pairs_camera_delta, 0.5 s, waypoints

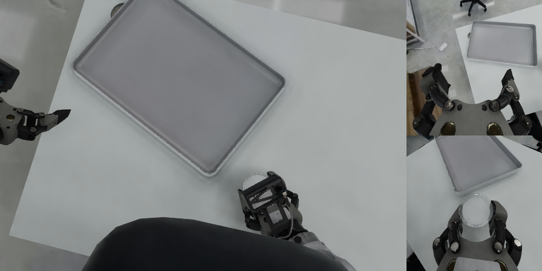R 99 96 963, -41 -62 67, 88 -46 11, 58. L -283 -74 858, 40 -57 72, 87 49 -9, 121. Camera 1033, 0 -21 -98

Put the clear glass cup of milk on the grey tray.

R: position x=-3 y=-17 z=-37 rotation rx=+1.4 ry=+0.2 rz=+0.7 grip=-41
